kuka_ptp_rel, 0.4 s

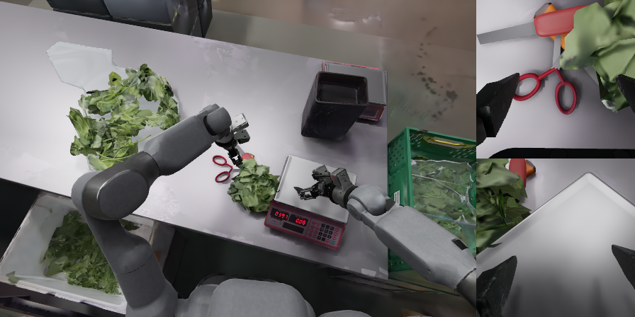R joints -79 -44 39 120 116 -20 -7, 477 -168 161, 46 41 -79, 66 -75 0, 88. L joints -77 -74 118 -84 -103 41 36, 557 102 164, 15 -18 -97, -85 -52 -3, 87. Camera 103 37 1076, 43 5 -90, 12 -99 0

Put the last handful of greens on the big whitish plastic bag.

R: GRIP(88.2)
L: PTP_REL {A1 -2.85, A2 -3.07, A3 0.54, A4 -5.80, A5 -17.46, A6 -3.15, A7 -13.41}
L: GRIP(88.2)
